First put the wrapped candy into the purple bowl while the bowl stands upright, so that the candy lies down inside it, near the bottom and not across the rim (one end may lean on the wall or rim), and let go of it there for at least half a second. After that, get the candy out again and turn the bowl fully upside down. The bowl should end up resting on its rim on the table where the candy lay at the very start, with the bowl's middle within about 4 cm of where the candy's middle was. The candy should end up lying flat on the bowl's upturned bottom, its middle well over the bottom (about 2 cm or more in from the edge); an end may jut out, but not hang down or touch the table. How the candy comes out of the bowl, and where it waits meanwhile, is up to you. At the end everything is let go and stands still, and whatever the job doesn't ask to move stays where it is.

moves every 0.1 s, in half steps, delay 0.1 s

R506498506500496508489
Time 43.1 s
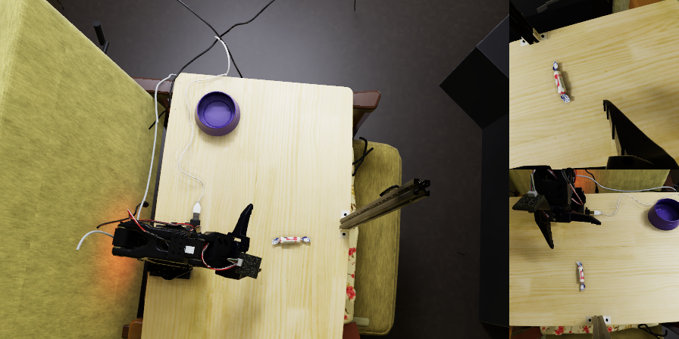C578 R504752257566574487474506404114

R514494514500488514489
R524492520502484522470
R530492526502480530476
R534494528500478532462
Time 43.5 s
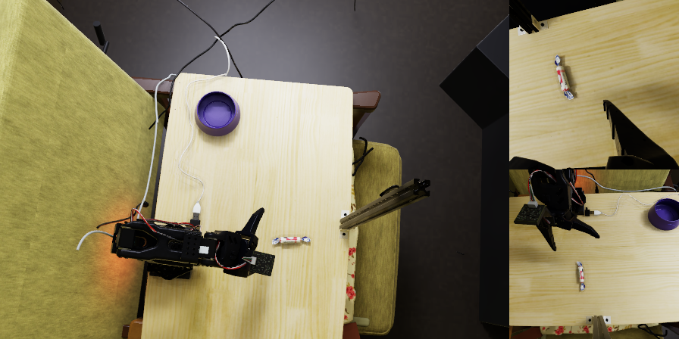C578 R506753260554584492478504402091

R534498532500478532474
R530508532500478532464
R528510532498478530476
R522510526498482522476
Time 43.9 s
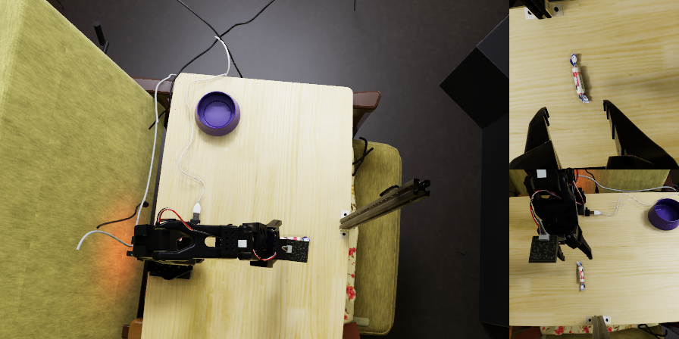C578 R512753265534594497490501401048

R518506522498486514488
R508504514500492508493
R504500508
R502498506
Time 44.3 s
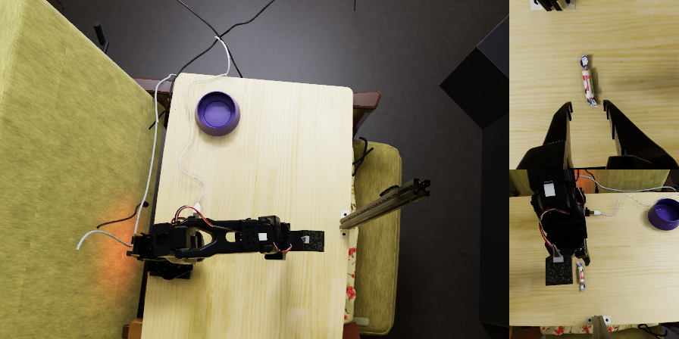C578 R514754267525597498496500400031

R500500506
R502500506
R502500506
hold
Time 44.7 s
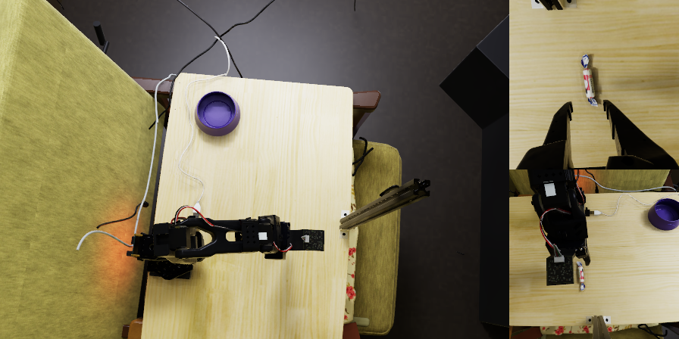C578 R514754268525597499496500400031

hold
hold
hold
R504512502500496500500
R510522502498494500500
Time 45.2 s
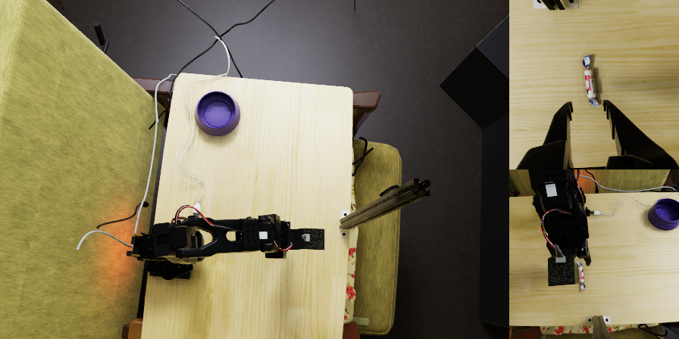C578 R514755268524597499497499400031

R510534502498494500500
R512538502498494500500
R508536500
R506534500
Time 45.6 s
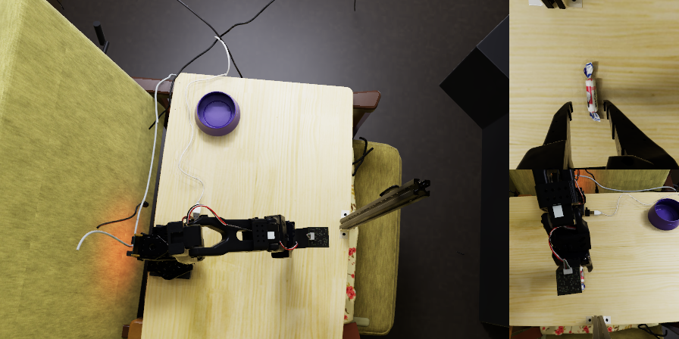C578 R517761269525597499501499400031

R506524500
R504518500
R502510504500498500487
R498504508500496500487
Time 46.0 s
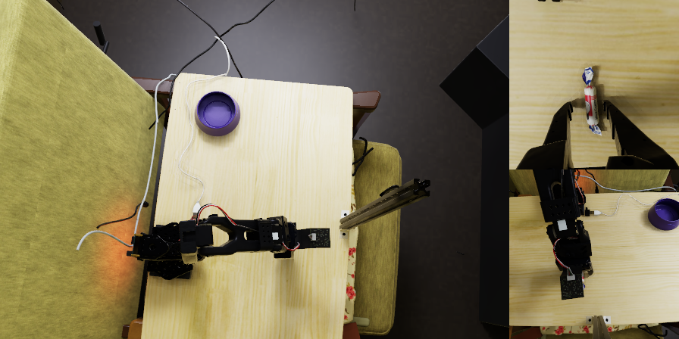C578 R518765269525597499502499400029

R496502504500498500473
R498502500500500500480
R500502500500500500489
R500500500500500500489
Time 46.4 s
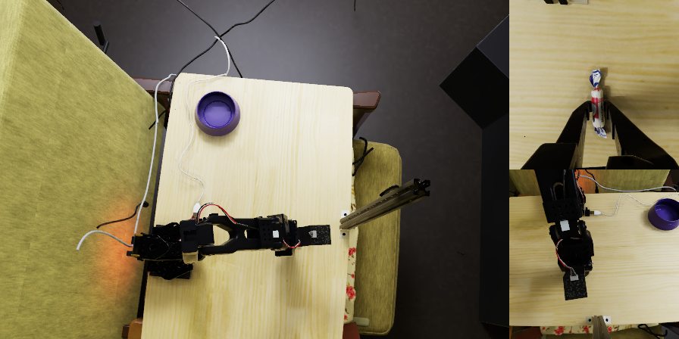C578 R518766270525597500504499400011

R500500500500500500489
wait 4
R500482500
R500464500
R502448512500496498490
R508436522502490492490
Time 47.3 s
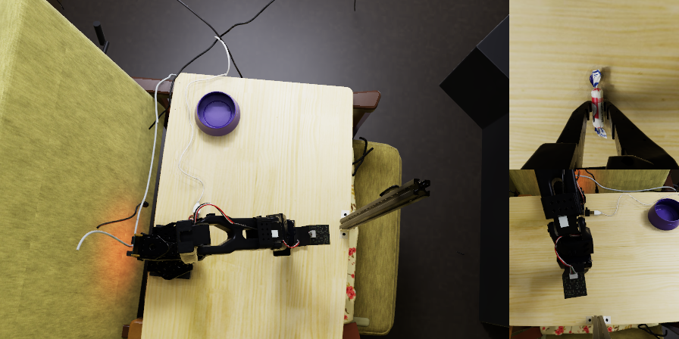C578 R517763270522598499504498400011

R505452558502472486490
R503474588504456482490
R491486606506448482490
R487486610508448480490
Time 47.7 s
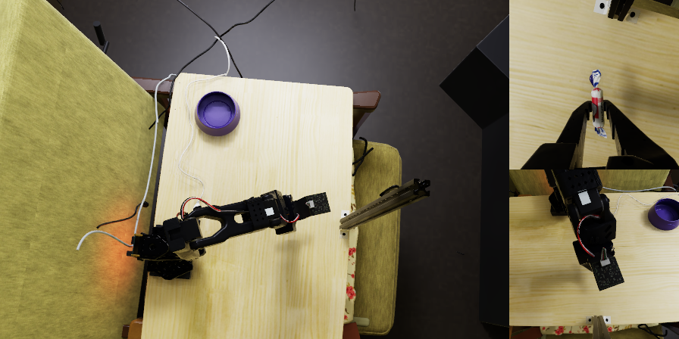C578 R517756283528596507527499404011

R471488612510448482490
R459488610512448484490
R443490605512446486490
R435490603514448486490
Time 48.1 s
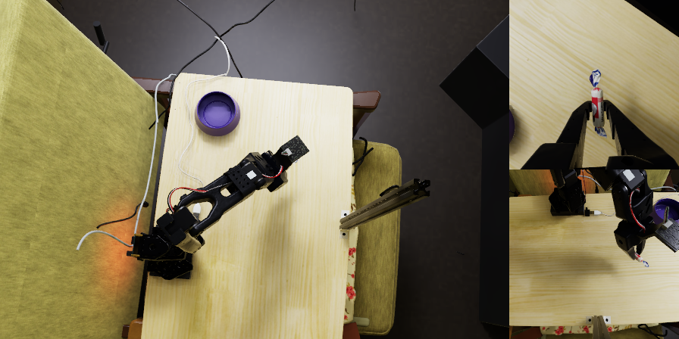C578 R510753306535590527561500421011

R421490597516446488490
R411490591516448490490
R405492579514450492490
R403492569516452494490
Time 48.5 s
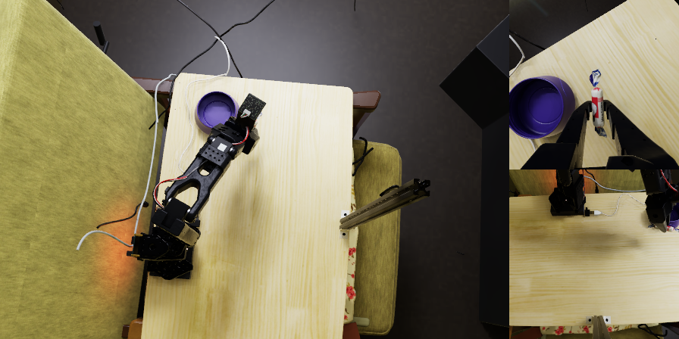C578 R494751326527583548586501450011

R423492549514464496490
R444496531508476498490
R474496516504488498490
R492498506
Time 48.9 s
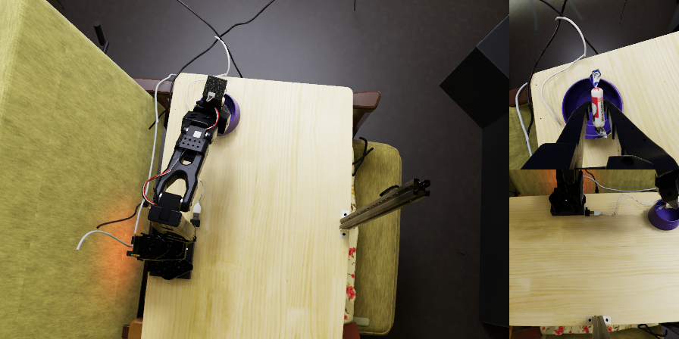C578 R480750335516579559596502471011

hold
hold
hold
R502508500502500500490
R500516502504500500490
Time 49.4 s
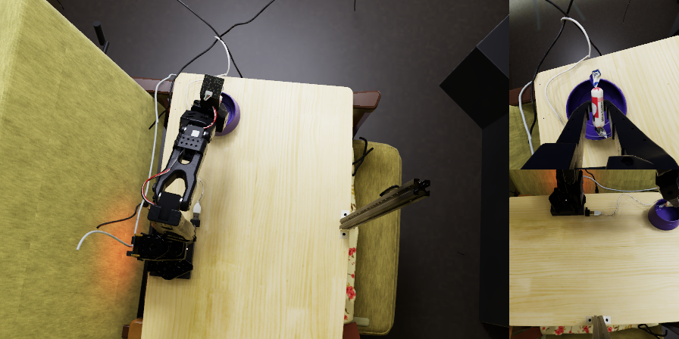C578 R479750335516578561596502472011

R498530500504500500490
R496542496502498500490
R496540488
R494534482494500502490
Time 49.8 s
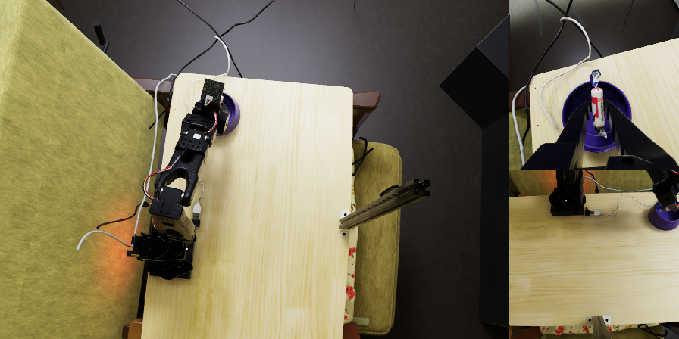C578 R479755336517574565596502473011

R494526486480500504490
R496524492470500508490
R498516500466500508490
R500512502464500508490
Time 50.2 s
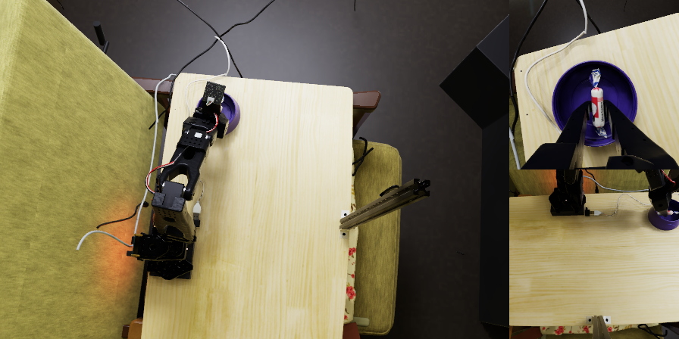C578 R479761333514585551596501472011

R500510504466500508490
R500510504468500508490
R500508504476500506490
R500506504484500504490
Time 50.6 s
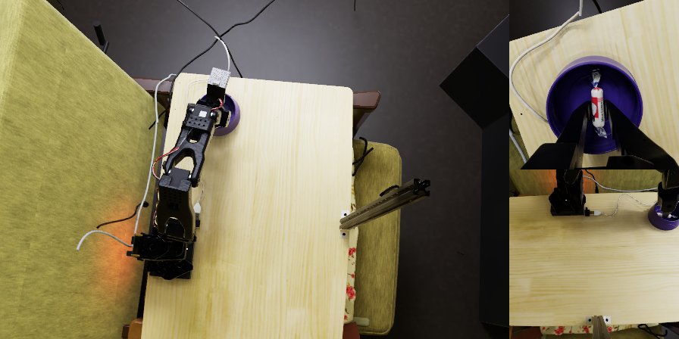C578 R479764333509595529596500472011

R500502502492500502514
R500500502498500500512
R500500500498500500510
hold
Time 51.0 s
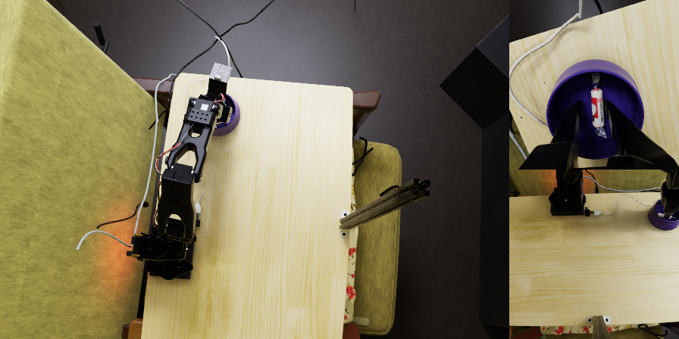C578 R479764334508597525596500472020

hold
hold
hold
R506492498500504500500
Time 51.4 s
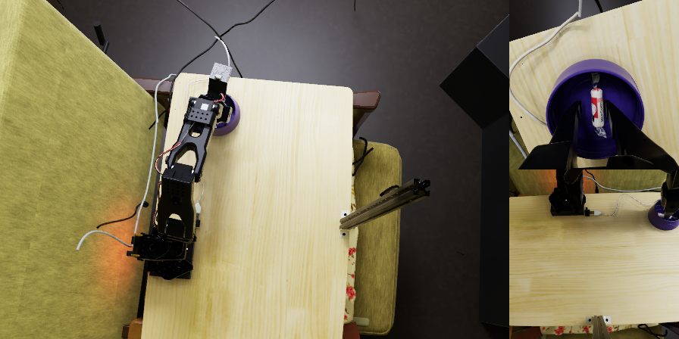C578 R479764334507597524596500471021

R514484496500506500500
R512478498
R506478500
R508482502
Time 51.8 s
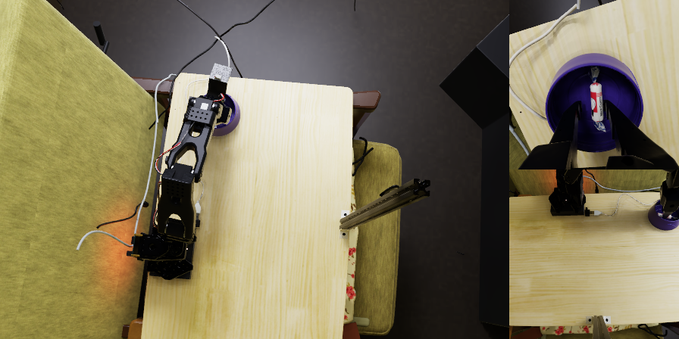C578 R478763333507598521596499471021

R508490502
R506494500
R506494502
R506494502
R506494502
R504496502
